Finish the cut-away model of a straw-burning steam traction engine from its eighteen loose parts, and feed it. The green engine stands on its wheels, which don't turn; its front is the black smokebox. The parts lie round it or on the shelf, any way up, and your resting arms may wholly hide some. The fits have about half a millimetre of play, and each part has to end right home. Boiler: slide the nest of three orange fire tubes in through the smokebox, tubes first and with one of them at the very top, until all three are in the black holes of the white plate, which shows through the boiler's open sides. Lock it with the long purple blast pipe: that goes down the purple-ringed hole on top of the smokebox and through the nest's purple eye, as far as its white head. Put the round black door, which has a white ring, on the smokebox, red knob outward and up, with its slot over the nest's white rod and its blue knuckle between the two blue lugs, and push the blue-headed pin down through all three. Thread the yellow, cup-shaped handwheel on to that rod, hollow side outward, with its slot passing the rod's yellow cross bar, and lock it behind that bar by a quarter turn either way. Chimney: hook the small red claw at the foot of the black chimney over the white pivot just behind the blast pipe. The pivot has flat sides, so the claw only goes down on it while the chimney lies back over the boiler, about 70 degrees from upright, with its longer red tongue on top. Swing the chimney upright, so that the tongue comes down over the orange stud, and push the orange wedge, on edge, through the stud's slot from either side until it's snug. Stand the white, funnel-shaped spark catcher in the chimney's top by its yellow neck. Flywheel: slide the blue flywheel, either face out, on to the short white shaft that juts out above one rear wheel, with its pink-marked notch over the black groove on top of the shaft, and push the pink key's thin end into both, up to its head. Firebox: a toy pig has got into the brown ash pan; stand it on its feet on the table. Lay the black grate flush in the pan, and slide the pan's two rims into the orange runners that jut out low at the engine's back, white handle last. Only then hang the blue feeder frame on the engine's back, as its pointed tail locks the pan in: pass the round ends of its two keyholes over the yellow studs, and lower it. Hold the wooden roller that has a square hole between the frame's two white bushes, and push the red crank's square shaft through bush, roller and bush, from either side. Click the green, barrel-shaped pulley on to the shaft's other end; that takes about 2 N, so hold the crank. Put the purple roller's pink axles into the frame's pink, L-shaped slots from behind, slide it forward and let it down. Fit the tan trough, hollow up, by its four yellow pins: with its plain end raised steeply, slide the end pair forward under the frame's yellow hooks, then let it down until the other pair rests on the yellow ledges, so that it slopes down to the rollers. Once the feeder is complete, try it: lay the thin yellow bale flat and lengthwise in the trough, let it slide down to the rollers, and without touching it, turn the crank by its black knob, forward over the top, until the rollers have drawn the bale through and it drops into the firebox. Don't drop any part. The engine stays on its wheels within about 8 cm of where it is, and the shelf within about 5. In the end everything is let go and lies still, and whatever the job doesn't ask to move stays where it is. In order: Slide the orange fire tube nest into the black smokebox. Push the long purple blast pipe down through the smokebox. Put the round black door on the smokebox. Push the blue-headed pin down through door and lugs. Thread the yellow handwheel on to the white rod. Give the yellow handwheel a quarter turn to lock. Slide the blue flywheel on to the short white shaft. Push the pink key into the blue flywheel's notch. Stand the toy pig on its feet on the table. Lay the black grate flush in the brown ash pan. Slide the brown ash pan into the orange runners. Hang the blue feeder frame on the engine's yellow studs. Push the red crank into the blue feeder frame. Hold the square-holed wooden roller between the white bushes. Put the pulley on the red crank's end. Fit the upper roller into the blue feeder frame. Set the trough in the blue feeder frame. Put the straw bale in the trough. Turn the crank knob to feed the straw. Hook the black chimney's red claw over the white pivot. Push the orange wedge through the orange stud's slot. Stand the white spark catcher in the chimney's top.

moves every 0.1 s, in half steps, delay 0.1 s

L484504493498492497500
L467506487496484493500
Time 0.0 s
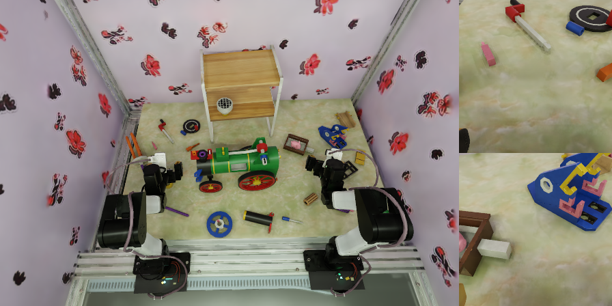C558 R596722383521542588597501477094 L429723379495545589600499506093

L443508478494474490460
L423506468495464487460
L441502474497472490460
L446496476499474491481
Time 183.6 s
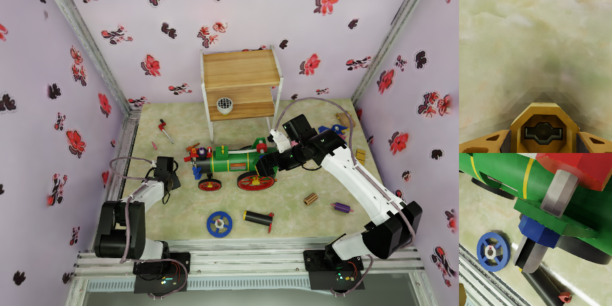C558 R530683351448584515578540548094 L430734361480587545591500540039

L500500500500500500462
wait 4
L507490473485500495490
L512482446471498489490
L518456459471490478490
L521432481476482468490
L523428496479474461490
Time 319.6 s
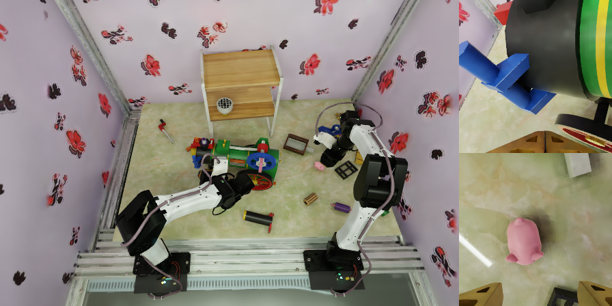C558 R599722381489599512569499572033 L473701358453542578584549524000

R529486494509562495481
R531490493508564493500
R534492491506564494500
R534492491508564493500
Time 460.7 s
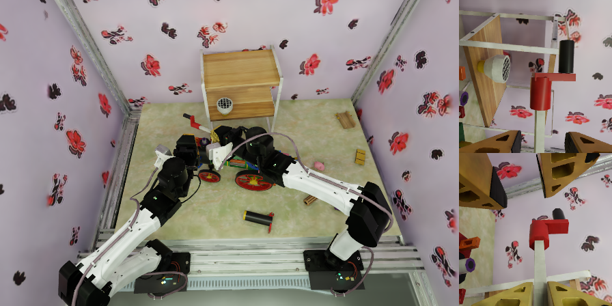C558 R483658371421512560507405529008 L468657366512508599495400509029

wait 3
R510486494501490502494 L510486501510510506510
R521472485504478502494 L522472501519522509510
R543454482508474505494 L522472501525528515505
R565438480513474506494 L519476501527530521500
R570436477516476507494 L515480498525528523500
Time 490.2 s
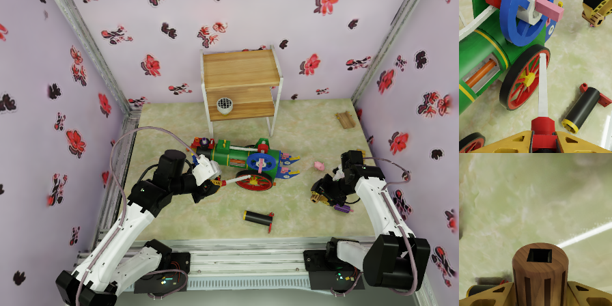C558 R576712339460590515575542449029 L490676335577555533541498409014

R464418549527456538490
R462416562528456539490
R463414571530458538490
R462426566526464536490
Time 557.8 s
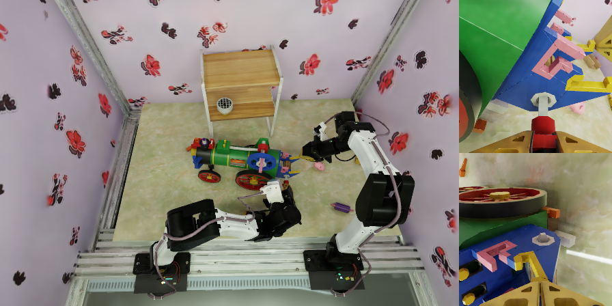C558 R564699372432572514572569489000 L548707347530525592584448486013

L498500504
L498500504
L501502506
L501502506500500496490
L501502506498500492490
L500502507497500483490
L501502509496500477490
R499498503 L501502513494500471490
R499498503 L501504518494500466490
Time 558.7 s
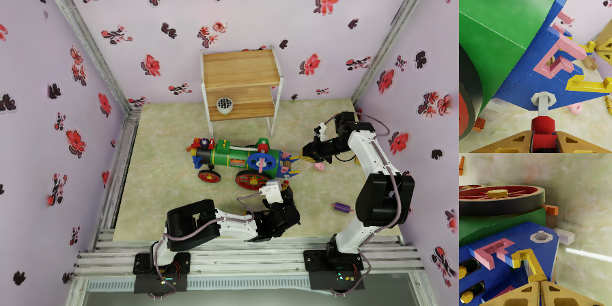C558 R564699371433573513572569488000 L547707346531523592582444487013

R500498504 L502504522493500465490
R499498503 L502504527494500462490
R499498503 L503504528494500462490
R498498504 L503504533494500462490
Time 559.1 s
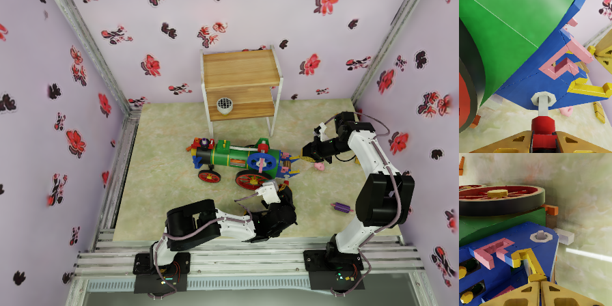C558 R564699371433573513572569488000 L547707347534521592574434488013

R499498503 L504504535494500462490
R500498504 L504502535495500464490
R500498504 L505504532496500465490
L505504532497500467490
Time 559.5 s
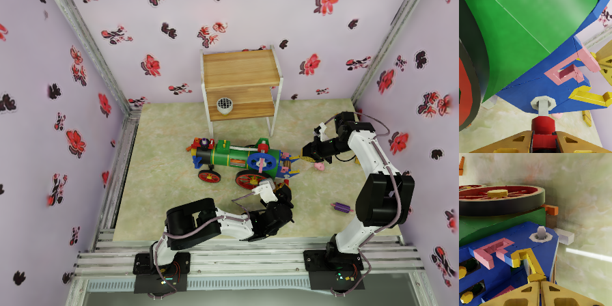C558 R564699371433573513572569488000 L547707348537520591567426489013

L505504532498498473490
L507502531498498478490
L507502531498498480490
L507502531498498480490
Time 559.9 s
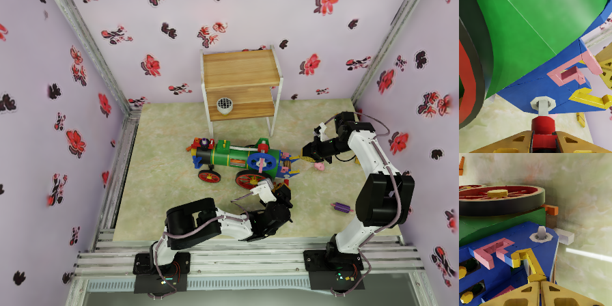C558 R564699371433573513572569488000 L546708348538519591564424490013

L507502531499498482490
L507502531499498482490
L507502531499498482490
L507502531499498482490
L507502531499498482490
L507502531499498482490
L507502524499500487490
L507502517500500488490
L507502512499502491490
L507504508499502494490
L507504500498502497490
L507504496500504500490
L507504496
L507504496
L506504499
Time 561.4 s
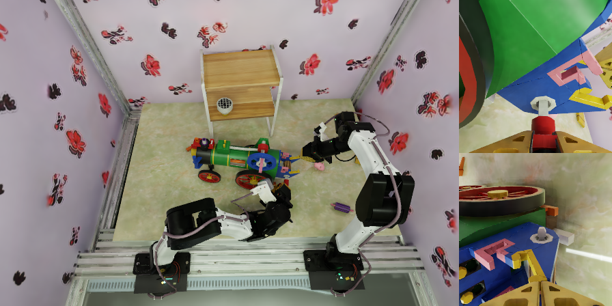C558 R564699371433573513572569489000 L546708348538519591564424490013

L506504499
L506504499
L506504499
L506504499
L506504499
L506504499
L506504499
L506504499
L506502499
L506502499
L506502499
L508498502498504497490
L509492507499504494490
L509492507499504494490
L509492507499504494490
L508492505500504496490
L508492505500504496490
L508492505500504496490
L508492505500504496490
L508492502
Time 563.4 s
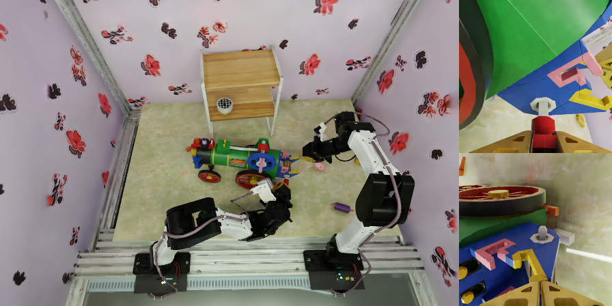C558 R564699371432573513572569489000 L546708348538519590564424489013

L507492500
L507494500
L507492500
L505492501
L505492501
L505494501
L501496502501500497509
L495500503500498500500
L495500503
hold
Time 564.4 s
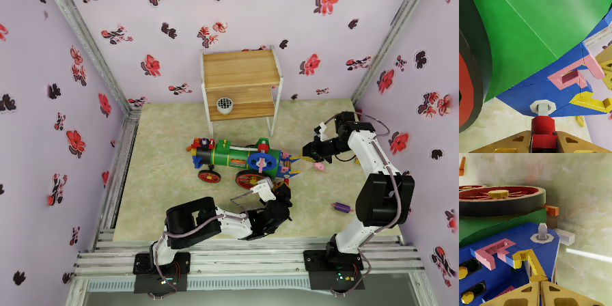C558 R564699371432573513572569489000 L547708349539520590563423489014

L496500498
L496500498
L496500498
L497500499
L498500501
L498500504
L499500505
L500500507
L499500510
L499500510
L500500512
L500500512
L500500512
L500500512
L500500512
L500500512
L499500510
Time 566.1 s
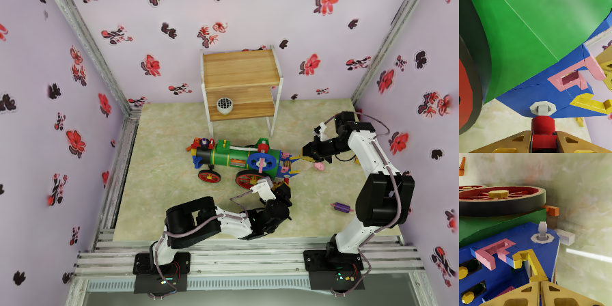C558 R564699371432573513572569489000 L547708349539520590563423489014

L501500509
L500500507
L500500507
hold
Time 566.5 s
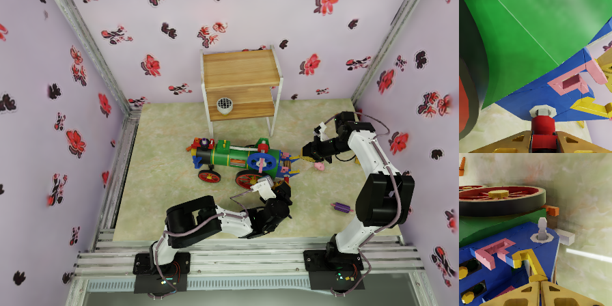C558 R564699371432573513572569489000 L547708350539520590563423489014

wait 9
L500500500
L501500502
L502500503
L500500504
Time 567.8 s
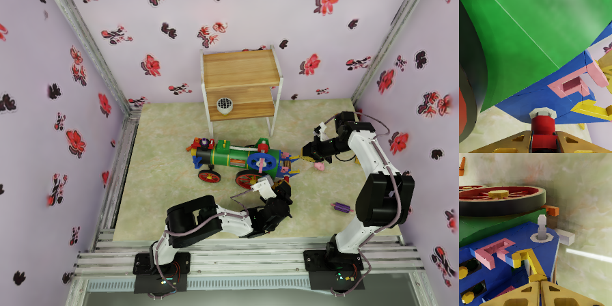C558 R564699371432573513572569489000 L547708351538519590563423490014

L500500504
L501500506
L502500508
L502500508
L502500508
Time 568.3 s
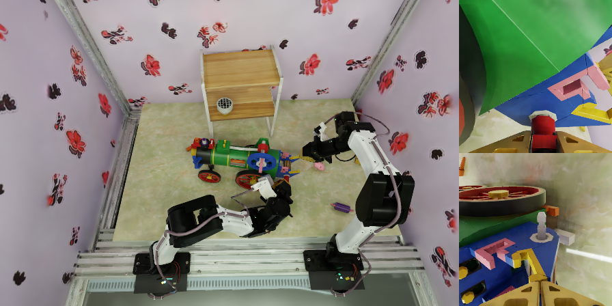C558 R564699371432573513572569489000 L547708352538519591563423490014

L501500509
L502500508
L502500508
L502500508
L501500506
L501500506
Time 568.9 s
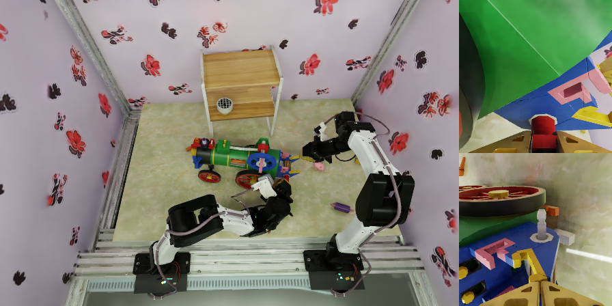C558 R564699371432573513572569489000 L547708352537519591564424490014

L501500506
L501500506
L501500506
L501500506
L502500503
hold
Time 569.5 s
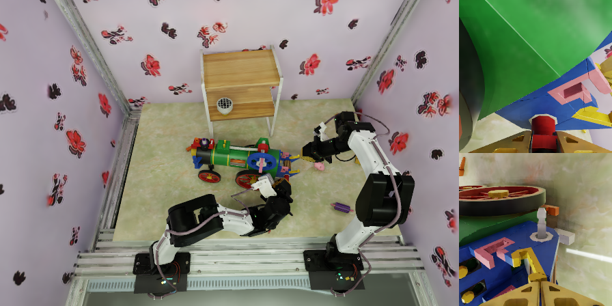C558 R564699371432573513572569489000 L547708353538519590564424490014

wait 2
L502500496
L503500489500498500500
L503500489
L503500489
L503500489
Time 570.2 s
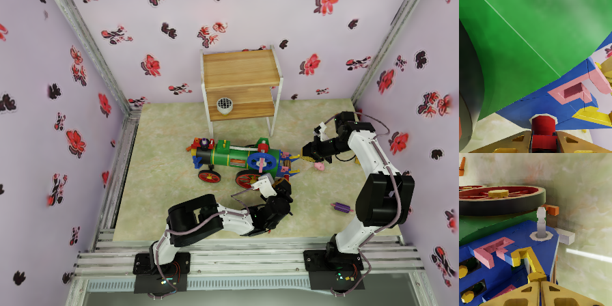C558 R564699371432573513572569489000 L547708353538520590564424490014

L501500495
L499500498
hold
hold
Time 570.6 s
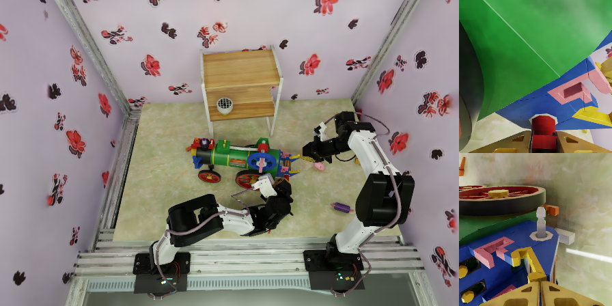C558 R564699371432573513572569489000 L547708353537520591564424490014

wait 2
R518494475491494496500
R536488451483490491500
R540488446482488490500
R561504446484486481500
R577516450489480474500
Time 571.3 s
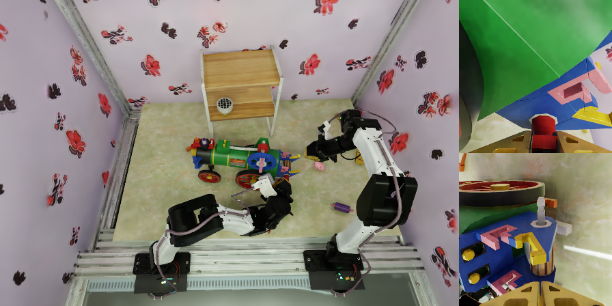C558 R568695368434574510573567490000 L547708353537520591564424490014

R595522456494478466500
R573522462494480474500
R570528454490476471540
R573534447489474469540
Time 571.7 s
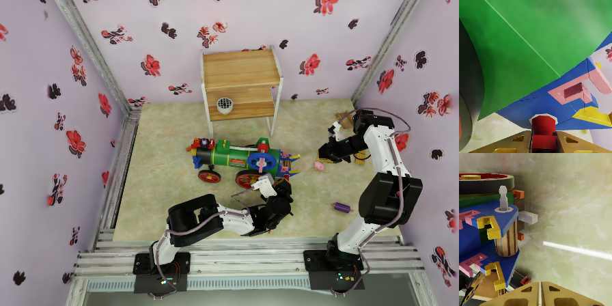C558 R578696366442581509581559495007 L547708353537520591564424490014

R584538446488474468533
R591540442486472464508
R592540439485470462500
R589540438484468465500
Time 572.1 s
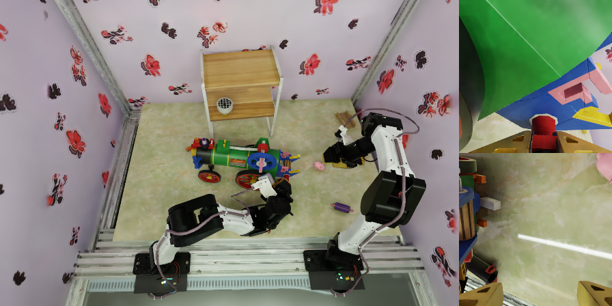C558 R591700362455589503589545504046 L547708353537520591564424490014

R592538436483470464500
R594540435483470464500
R589542434481470465500
R589544431480470466500
